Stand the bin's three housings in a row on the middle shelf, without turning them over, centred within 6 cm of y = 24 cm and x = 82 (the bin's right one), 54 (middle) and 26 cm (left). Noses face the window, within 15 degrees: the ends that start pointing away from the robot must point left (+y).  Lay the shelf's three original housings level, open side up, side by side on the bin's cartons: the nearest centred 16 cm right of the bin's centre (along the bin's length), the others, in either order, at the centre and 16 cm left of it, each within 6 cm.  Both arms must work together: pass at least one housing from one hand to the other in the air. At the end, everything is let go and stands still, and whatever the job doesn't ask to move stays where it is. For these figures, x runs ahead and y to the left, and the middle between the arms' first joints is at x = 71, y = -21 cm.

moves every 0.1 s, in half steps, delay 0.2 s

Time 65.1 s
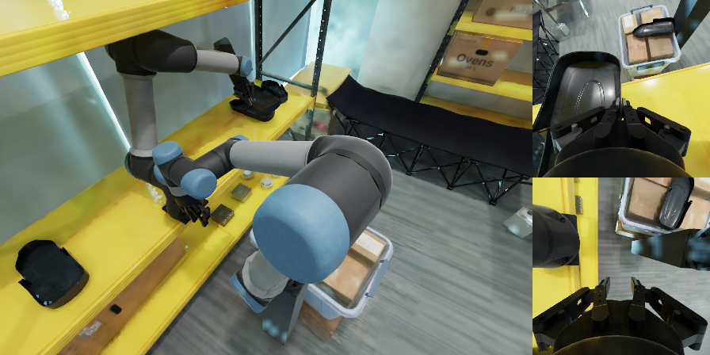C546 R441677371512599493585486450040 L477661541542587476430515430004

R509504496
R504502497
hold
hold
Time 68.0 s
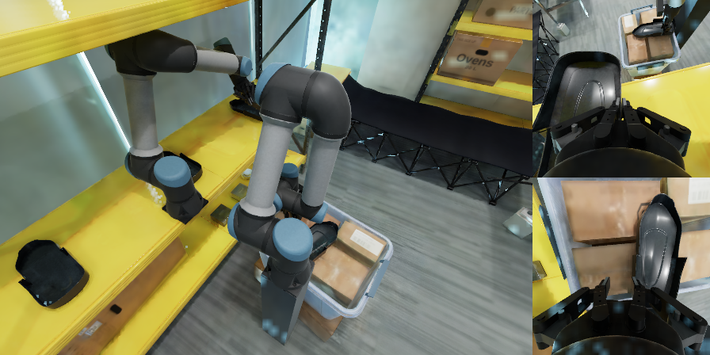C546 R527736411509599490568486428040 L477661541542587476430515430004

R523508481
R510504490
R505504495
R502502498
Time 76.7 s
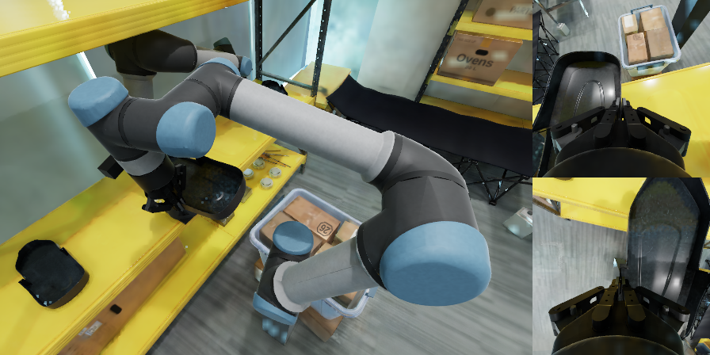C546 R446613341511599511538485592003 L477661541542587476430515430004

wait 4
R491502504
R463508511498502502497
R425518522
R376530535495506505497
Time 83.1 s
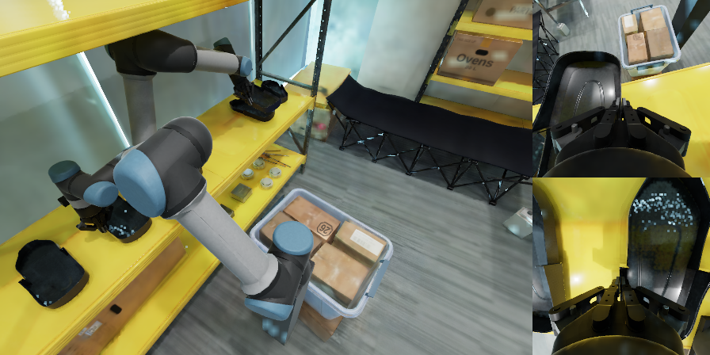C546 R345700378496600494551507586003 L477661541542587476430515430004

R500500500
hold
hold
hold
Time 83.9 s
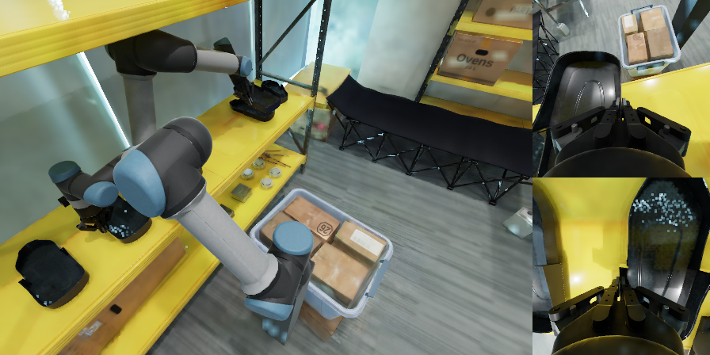C546 R345700378497600494551507586003 L477661541542587476430515430004

R500500500500500502537
R500500500500500502537
R500498500500500502532
R500498500500500500518
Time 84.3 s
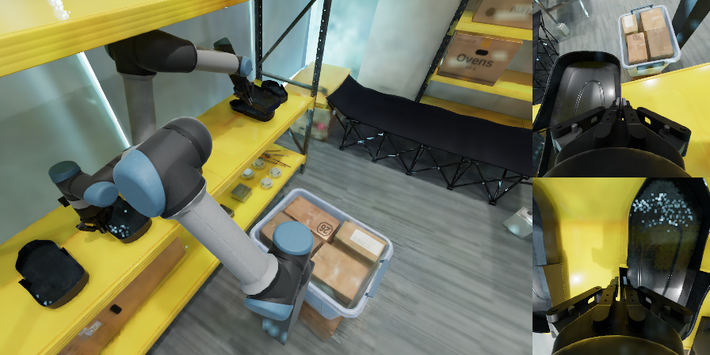C546 R345700378497600494551507586015 L477661541542587476430515430004

hold
hold
hold
R500496500
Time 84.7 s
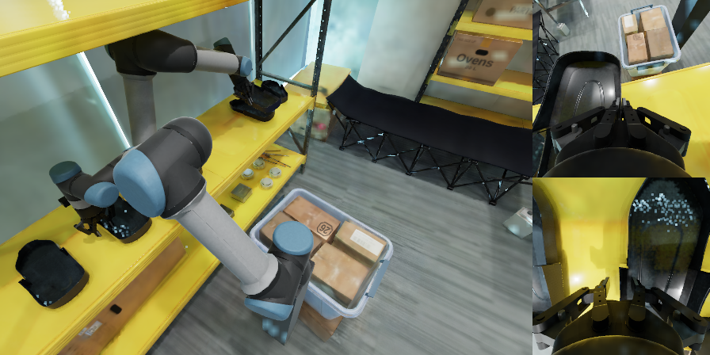C546 R345700378496600493551507586040 L477661541542587476430515430004

R498496500
R498496500
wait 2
R500474500
R500448500
R500408500500500500540
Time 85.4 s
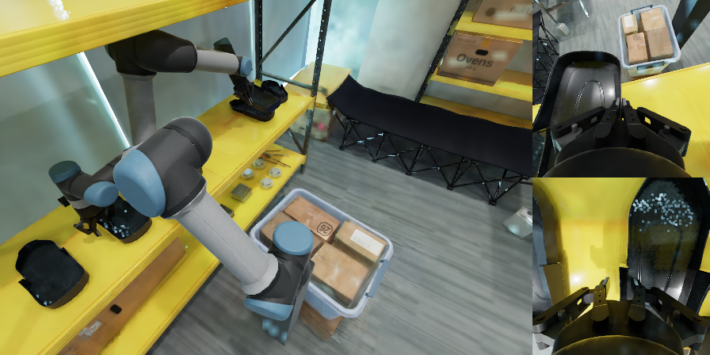C546 R345700378497600493551507586040 L477661541542587476430515430004

R500376500500500500540
R500352500500500500540
R502338500500500500540
R502374500500500500539
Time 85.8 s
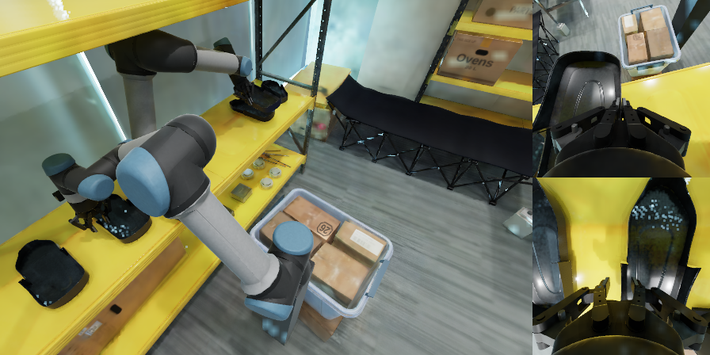C546 R345690378496600493551507586043 L477661541542587476430515430004

R502412498500500500525
R502450500500500500512
R500476500500500500505
R500490500
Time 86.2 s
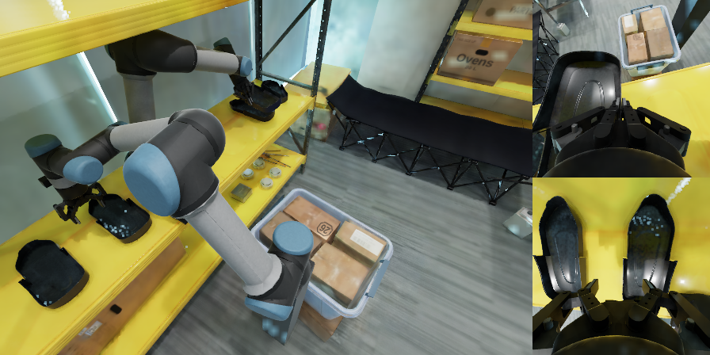C546 R345675378496600494551507586081 L477661541542587476430515430004

hold
hold
hold
hold
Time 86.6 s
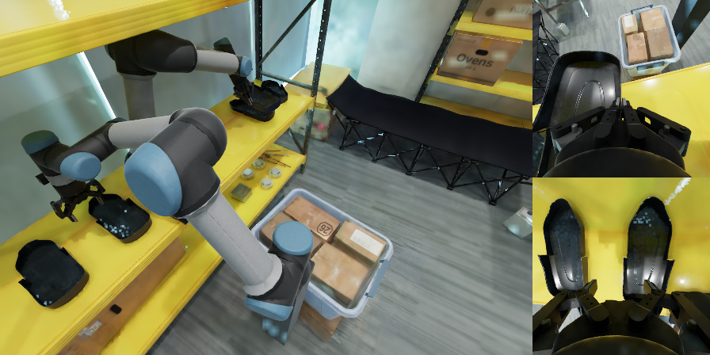C546 R345672378496600494551507586085 L477661541542587476430515430004

hold
L510504498500502500496
L539514489500510500496
L583532475498520500496
L636556453498532500496
L689580424498544500496
L740606388498556500496
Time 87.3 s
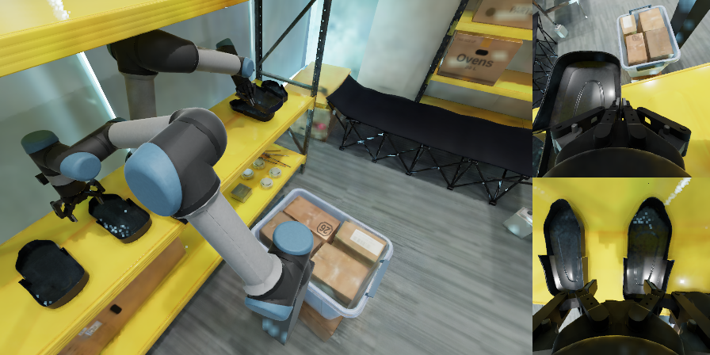C546 R345672378496600494551507586085 L481663539541587474427514433004

L699588402498546500496
L725604367498556500496
L666578396498542500496
L698600351498552500496
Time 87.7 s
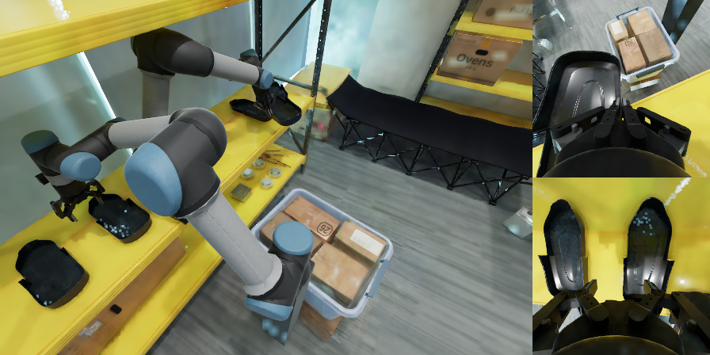C546 R344672378496600494551507586085 L505673529535587466416514448004

L651578381500540500496
L689606325498552500496
L644584357500542500496
L676614297498556500496
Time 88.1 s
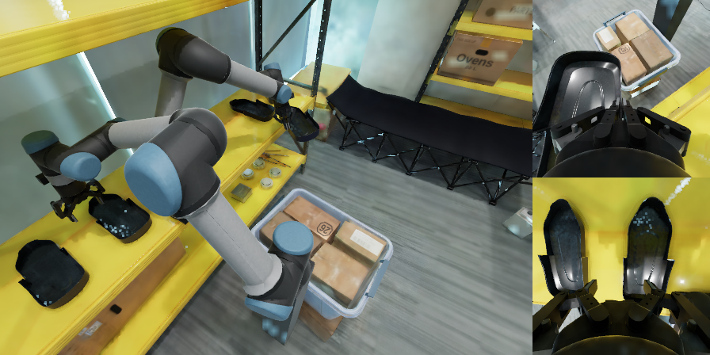C546 R345672378496600494551507586085 L527684514528587459407513465004

L635590337498544500496
L657618272498556500496
L617592320498544500496
L631620254498556502496
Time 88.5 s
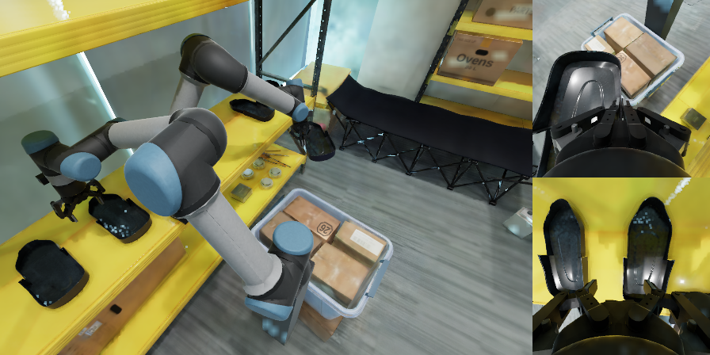C546 R345672378496600494551507586085 L546695493518587454402513485004

L598594305498544500496
L605620243498556502496
L575594299500544500496
L574618240498554502496
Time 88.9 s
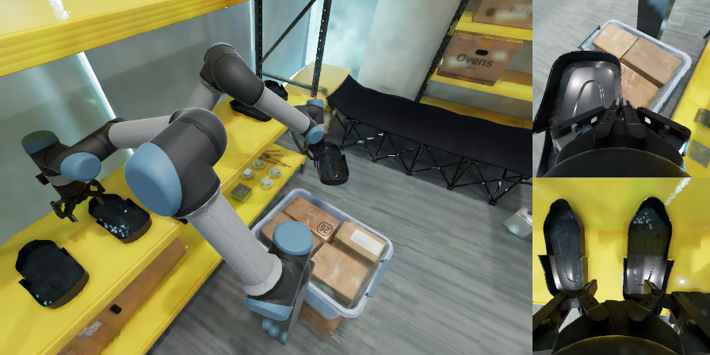C546 R345672378496600494551507586085 L561708468508587450401512505004

L550592299500542500496
L543614248498552502496
L529588307500540500496
L517606265498548502496
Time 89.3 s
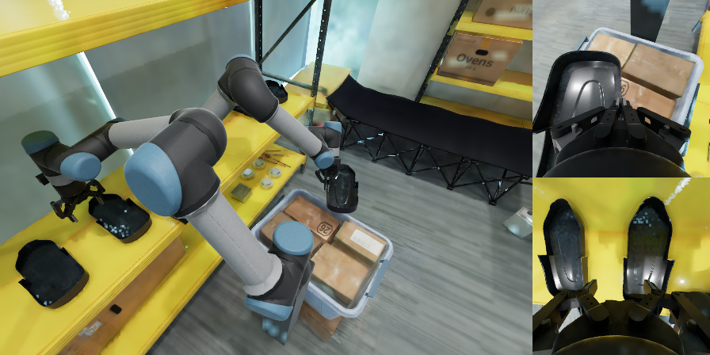C546 R345672378496600494551507586085 L569719444498586450403511522004

L503618239498552502496
L497596287500542502496
L485602279500544502496
L474596293500542500496
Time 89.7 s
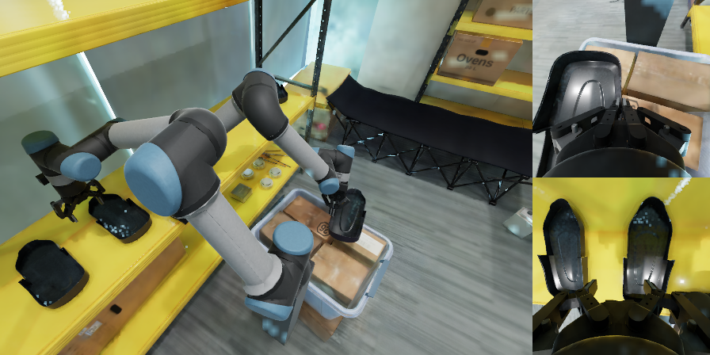C546 R345672378496600494551507586085 L572732414487586451410511543004

L469588312500538500496
L472572351498532500496
L479550398500522500496
L487530439500512500496
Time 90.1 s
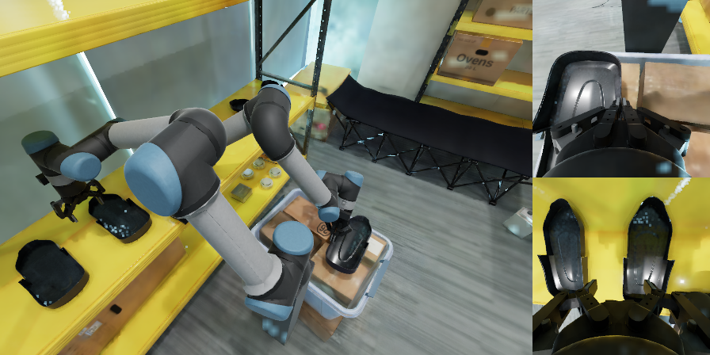C546 R345672378496600494551507586085 L570743389478586454419510557004

L492518467500506500496
L497510484
L499506492
L499506496
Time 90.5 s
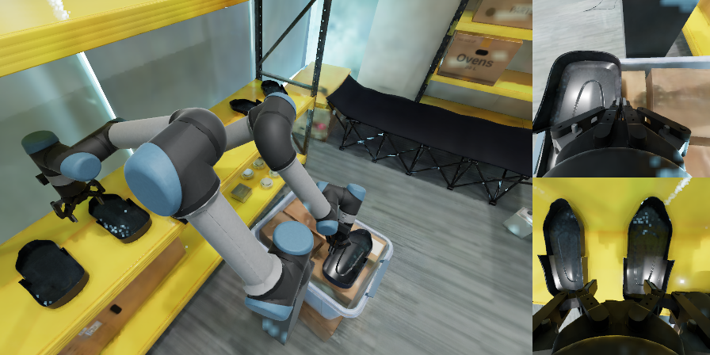C546 R345672378496600494551507586085 L568747379475586455423510563004

L500504498
hold
hold
hold
